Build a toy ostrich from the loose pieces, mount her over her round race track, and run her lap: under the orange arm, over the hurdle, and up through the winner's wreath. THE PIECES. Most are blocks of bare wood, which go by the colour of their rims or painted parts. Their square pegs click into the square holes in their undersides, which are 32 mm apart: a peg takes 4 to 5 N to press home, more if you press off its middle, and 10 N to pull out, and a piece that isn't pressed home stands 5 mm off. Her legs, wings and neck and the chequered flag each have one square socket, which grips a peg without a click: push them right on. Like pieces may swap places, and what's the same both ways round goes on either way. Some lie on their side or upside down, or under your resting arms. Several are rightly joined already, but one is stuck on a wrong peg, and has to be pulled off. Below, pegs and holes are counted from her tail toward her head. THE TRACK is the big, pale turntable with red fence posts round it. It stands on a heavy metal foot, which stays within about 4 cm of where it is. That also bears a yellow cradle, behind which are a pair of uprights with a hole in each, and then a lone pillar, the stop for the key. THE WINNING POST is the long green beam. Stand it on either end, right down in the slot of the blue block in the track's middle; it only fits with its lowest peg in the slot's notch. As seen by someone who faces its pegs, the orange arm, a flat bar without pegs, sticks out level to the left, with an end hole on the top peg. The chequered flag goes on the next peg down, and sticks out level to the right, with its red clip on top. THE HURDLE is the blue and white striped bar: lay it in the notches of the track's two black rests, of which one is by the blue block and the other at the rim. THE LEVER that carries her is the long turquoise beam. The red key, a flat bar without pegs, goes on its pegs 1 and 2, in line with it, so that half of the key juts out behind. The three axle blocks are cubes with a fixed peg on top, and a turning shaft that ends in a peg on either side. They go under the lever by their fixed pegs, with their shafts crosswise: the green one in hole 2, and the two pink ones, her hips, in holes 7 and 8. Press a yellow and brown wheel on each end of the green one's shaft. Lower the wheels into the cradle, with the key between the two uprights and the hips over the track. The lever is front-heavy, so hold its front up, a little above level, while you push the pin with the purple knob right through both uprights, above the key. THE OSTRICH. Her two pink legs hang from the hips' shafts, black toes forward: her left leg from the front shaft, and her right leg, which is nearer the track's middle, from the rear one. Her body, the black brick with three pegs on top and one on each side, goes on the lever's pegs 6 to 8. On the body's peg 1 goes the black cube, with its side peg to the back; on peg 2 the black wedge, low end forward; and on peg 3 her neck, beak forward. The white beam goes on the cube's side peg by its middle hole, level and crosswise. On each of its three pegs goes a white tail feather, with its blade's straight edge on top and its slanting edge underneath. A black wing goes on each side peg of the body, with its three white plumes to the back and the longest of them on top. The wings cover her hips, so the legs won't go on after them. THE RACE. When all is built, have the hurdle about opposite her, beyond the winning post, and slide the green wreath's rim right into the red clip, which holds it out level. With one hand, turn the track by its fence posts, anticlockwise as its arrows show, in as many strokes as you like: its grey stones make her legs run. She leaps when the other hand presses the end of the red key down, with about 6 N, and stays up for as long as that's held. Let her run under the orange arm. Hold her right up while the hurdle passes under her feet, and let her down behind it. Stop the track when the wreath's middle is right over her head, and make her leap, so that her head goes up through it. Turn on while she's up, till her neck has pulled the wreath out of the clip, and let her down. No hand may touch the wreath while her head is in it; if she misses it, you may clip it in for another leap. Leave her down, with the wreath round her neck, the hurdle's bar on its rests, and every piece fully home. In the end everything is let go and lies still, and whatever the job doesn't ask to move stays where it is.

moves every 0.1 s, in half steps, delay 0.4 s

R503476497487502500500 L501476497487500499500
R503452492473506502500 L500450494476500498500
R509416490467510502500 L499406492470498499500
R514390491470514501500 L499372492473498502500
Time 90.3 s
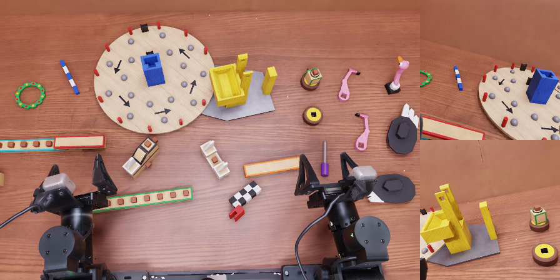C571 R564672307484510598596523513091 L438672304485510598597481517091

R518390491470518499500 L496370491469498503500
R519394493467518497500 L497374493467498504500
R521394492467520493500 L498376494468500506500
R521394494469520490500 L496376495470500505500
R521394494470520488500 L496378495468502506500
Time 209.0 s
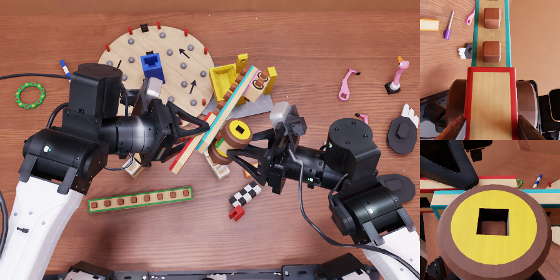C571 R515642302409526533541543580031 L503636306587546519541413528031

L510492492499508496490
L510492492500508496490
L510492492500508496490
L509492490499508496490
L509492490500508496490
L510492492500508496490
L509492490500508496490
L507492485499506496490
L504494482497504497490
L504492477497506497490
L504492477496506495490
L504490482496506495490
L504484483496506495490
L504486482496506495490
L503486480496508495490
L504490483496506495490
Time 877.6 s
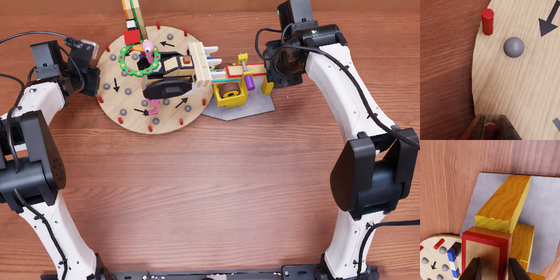C571 R540686363482593531521534408017 L429712378521575563595500468010

R503532486489496500500 L496500500
R503532486489496500500 L496500500
R503532486489496500500 L496500500
R503530486491496499500 L496500500
R503532486491498499500 L496500500
R503532486491498499500 L496500500
R503530486489498500500 L496500500
R503530486489498500500 L496500500
R501530487489498500500 L496500500
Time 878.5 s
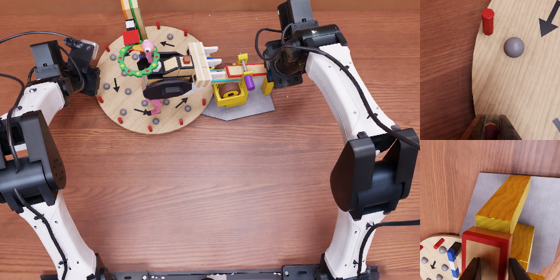C571 R540686363482593531522535409017 L429712378521575563595500469010

R501530487491498499500 L496500500
R501530487491498499500 L496500500
R503530486489498498500 L496500500
R503530486489498498500 L498496490
R504530488491498499500 L502494482
R503530490491498499500 L503492467
R503530486489498500500 L506488453501496502500
R503530486489498500500 L510488441501496502500
R502530489491498499500 L513490439500496500500
R501530487491498499500 L518490440
R503530486489498500500 L521490441500500500500
R503530486489498500500 L524490440498500501500
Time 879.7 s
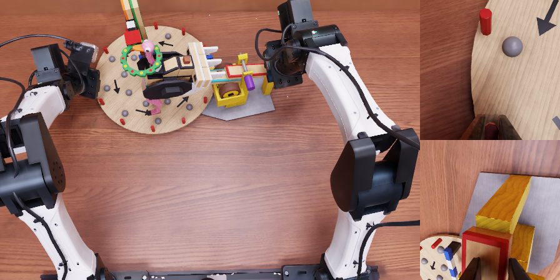C571 R540686363482593531522535409017 L429712374518575564596501472010

R503530486489498500500 L529490440
R501530487491498499500 L533490440501502502500
R501530487491498499500 L536490442503502501500
R501530487489498500500 L540490442504504500500
R501530487489498500500 L543492443506506500500
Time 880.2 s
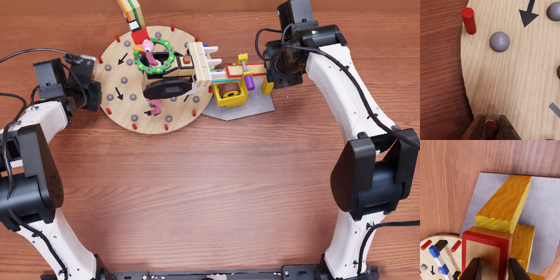C571 R540686363482593531522535409017 L430712365515576564597501477009

R502530489491498499500 L547492444508506499500
R502528489491498499500 L552492444508508499500
R502530489491498499500 L556492445507508497500
R502530489491500499500 L561492445507510497500
R501530487491500499500 L566492447507510497500
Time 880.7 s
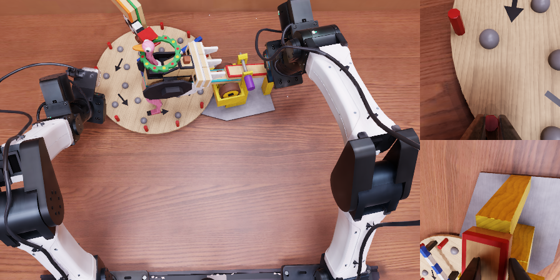C571 R540686363482593531522535409017 L433712357510573568599502483010

R501530487489500500500 L568492449507512497500
R503530486489500500500 L573494451509512495500
R501530487489500500500 L574494453509514495500
R502530489491500499500 L573494460506518493500
R502530489491500499500 L583500465503522490500
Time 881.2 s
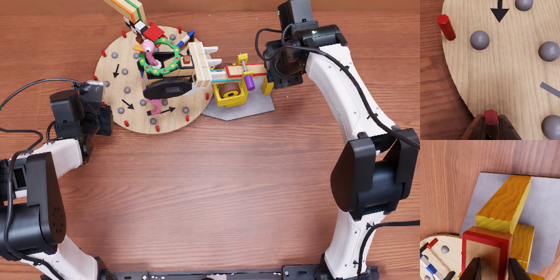C571 R540686363482593531522535409017 L437712351506570571599503489010

R502530489491500499500 L585502466502526489500
R501530487489500500500 L588502467502526489500
R501530487489500500500 L588500467502528489500
R501530487491500499500 L584500468503528490500
R502530489491500499500 L582504473500528489500
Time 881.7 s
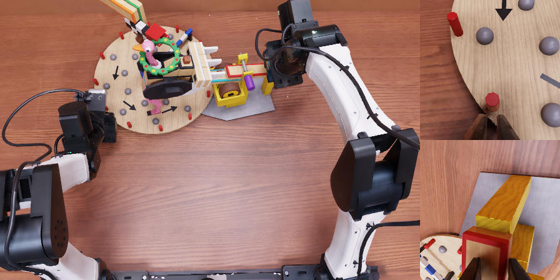C571 R540686363482593531522535409017 L438711347498566575600507496008

R503530486489500500500 L579510477500526489500
R501530487489500500500 L577510477498528490500
R501530487491500499500 L576514474496528491500
R502530489491500499500 L572518471495530491500
R503530486489500500500 L572518471494530489500
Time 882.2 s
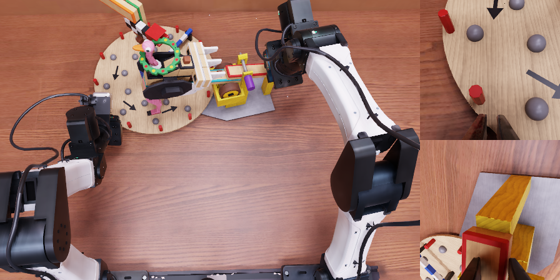C571 R540686363482593531522535409017 L440710347497563577600506498008

R503530486489500500500 L572518471494532489500
R501530487491500499500 L572518471494532489500
R502530489491500499500 L572518471495532491500
R501530487489500500500 L574518470495532491500
R503530486489500500500 L572518471494532489500
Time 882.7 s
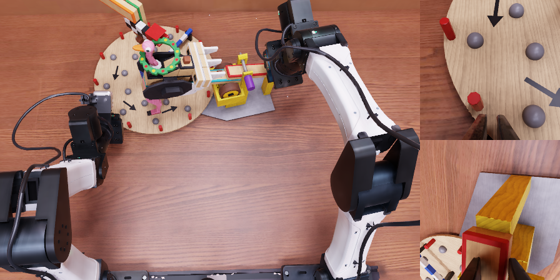C571 R540686363482593531522535409017 L440710347496563578600506500008

R501530487491500499500 L572518471494532489500
R502530489491500499500 L574518470494532489500
R501530487489500500500 L574518470494532489500
R501530487489500500500 L572518471494532489500
R501530487491500499500 L500500500500500500500
R502528489491500499500
R503530486489500500500 L513500501499506498500
R501530487489500500500 L542504499498518494500
R502530489491500499500 L554508497497524493500
R502530489491500499500 L558510495497526493500
R501530487489500500500 L560510495497528493500
R501530487489500500500 L562510494496528491500
R502530489491500499500 L562510496496528491500
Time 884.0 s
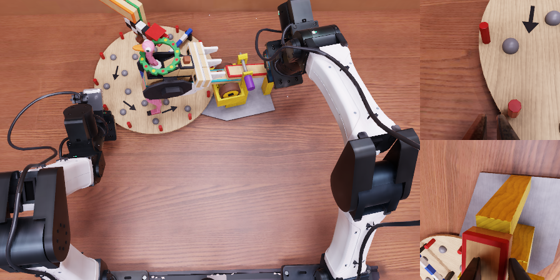C571 R540686363482593531522535409017 L433709348485561577599510511008

R502528489491500499500 L562510496496528491500
R501530487489500500500 L562484505499530492523
R501530487489500500500 L563456513501532491523
R502528489491500499500 L565462520500542487511
R502528489491500499500 L572470526500552483500
R502530489491500499500 L581492521499560479500
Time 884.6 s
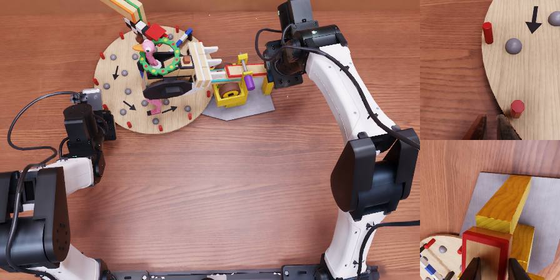C571 R540686363482593531522535409017 L433709347484564575599511511025

R502530489491500499500 L593506514497564480500
R501530487491500499500 L597516508494564479500
R501530487489500500500 L599514503497564480500
R503530486489500500500 L599504503500564478500
R502530489489500500500 L596500498501556480500
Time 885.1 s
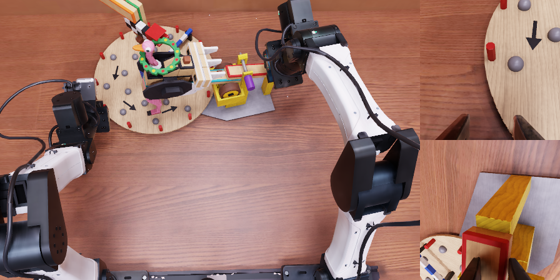C571 R540686363482593531522535409017 L432706353494566575600506502030

R502530489491500499500 L591496491503550484500
R502528489491500499500 L588494484503544486500
R502530489491500499500 L584496483501540487500
R501530487489500500500 L580496485501538487500
R501530487489500500500 L577496484501538487500
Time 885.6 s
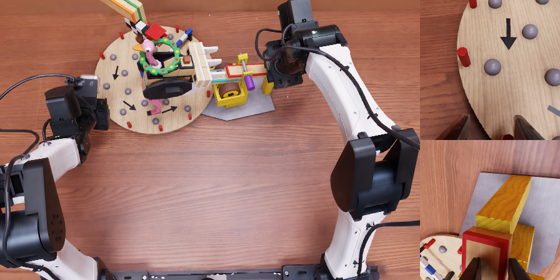C571 R540686363482593531522535409017 L435707354507566574599502490030

R502530489491500499500 L578494486502536489500
R500530489491500499500 L578494486502536489500
R501530487489500500500 L575494484502536489500
R503530486489500500500 L575496484502536489500
R502530489491500499500 L576494486502536489500
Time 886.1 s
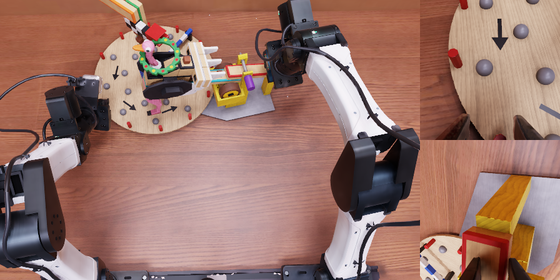C571 R540686363482593531522535409017 L436707354508567574599501488030

R502530489491500499500 L576494486502536489500
R501530487489500500500 L576494486502534489500
R501530487489500500500 L576494486502534489500
R502530489491500499500 L576494486502534489500
R502528489491500499500 L575494484502534489500
R501530487489500500500 L575494484502534489500
R502530489489500500500 L569494485501532487500
R502530489491500499500 L569496485501532487500
R500530489491500499500 L567494485502530489500
R502530489491500499500 L565494486502530489500
R502530489489500500500 L565494486502530489500
R503530486489500500500 L565494486502530489500
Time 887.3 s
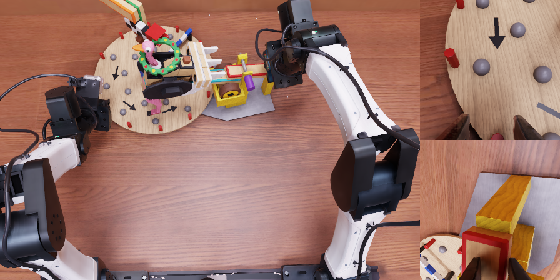C571 R540686363482593531522535409017 L437707354510567574599501486030

R502530489491500499500 L565494486502530489500
R500528489491500499500 L565494486502528489500
R501530487489500500500 L559494486502526489500
R502530489491500499500 L553494487502524489500
R502528489491500499500 L553494487502522489500
R501530487489500500500 L551494487502522489500
R502530489489500500500 L551496487502522489500
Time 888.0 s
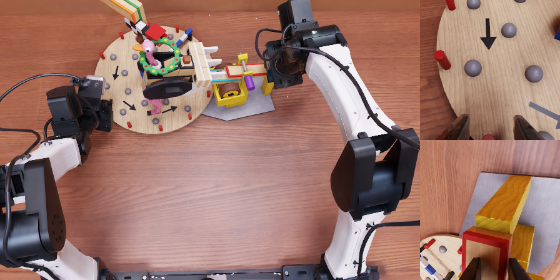C571 R540686363482593531522535409017 L438707354512567574599501483030

R502530489491500499500 L551496487502522489500
R500528489491500499500 L550496485502522489500
R502530489491500499500 L550496485502522489500
R502530489491500499500 L550496485502522489500
R503530486489500500500 L550496485502522489500
R503530486489500500500 L550496485502522489500
R501530487491500499500 L544494488500520489500
R502530489491500499500 L534492494501516491500
R501530487489500500500 L522494496502510493500
R503530486489500500500 L518496496500508496500
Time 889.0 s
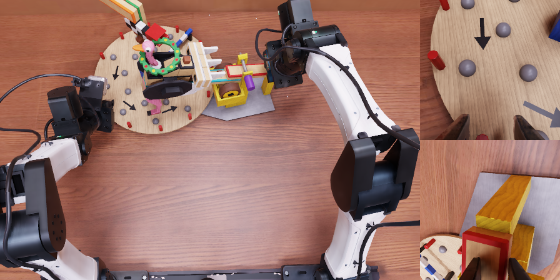C571 R540686363482593531522535409017 L441707353516566573598499479030

R502530489491500499500 L516498496500506496500
R502530489491500499500 L516498496500506496500
R501530487489500500500 L513498495500506496500
R501530487489500500500 L513498495500506496500
R502530489491500499500 L513498495500506496500
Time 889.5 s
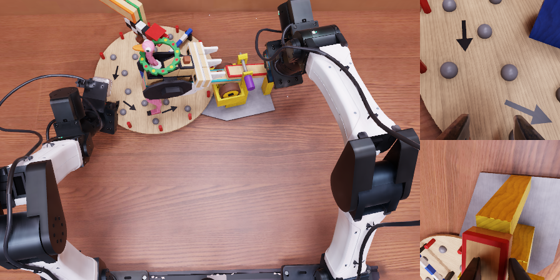C571 R540686363482593531522535409017 L443706353520566573597498476030

R502528489491500499500 L507492495500506496500
R501530487489500500500 L499486496500506496500
R501530487489500500500 L490490497499500496500
R502530489491500499500 L487496500499496498500
R502528489491500499500 L480498503501492497500
R502530489491500499500 L476502505499488498500
R501530487491500499500 L472504504500486500500
R501530487489500500500 L474506504500486500500
R503530486489500498500 L475506503497488499500
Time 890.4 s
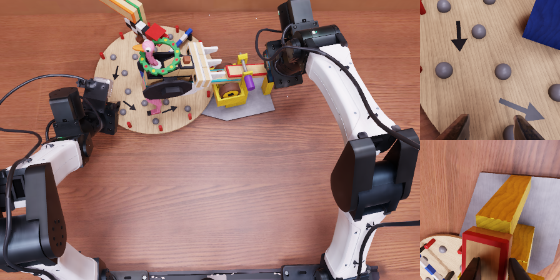C571 R540686363482593531522535409017 L443706352521566572597497475030

R501530487489500500500 L480510499497490497500
R500528489491500499500 L484510497497492497500
R502530489491500499500 L487510499497492497500
R503528490491500499500 L487510499497494497500
R502530489491500499500 L487510499497494497500
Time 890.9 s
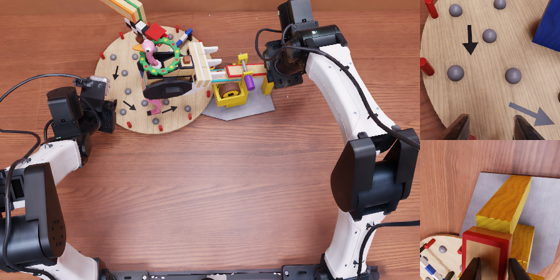C571 R540686363482593531522535409017 L441705353518565574597499478030

R502530489491500499500 L487510499497494499500
R501530487489500500500 L487510499497494499500
R503530486489500500500 L487510499497494497500
R502530489491500499500 L487510499497494497500
R502530489491500499500 L487510499497494497500
R501530487489500500500 L487510499497494497500
R501530487489500500500 L489510498497494497500
R502530489491500499500 L491510499497496499500
R502530489491500499500 L496510500
R501530487489500500500 L496510500
R501530487489500500500 L496510500
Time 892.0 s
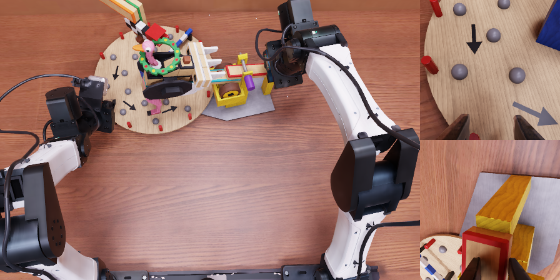C571 R540686363482593531522535409017 L440705353517565574598498480030

R502530489491500499500 L496510500
R502530489491500499500 L496510500
R501530487489500500500 L497508499
R501530487489500500500 L497506499
R502530489491500499500
R502528489491500499500
R501530487489500500500
R501530487489500500500
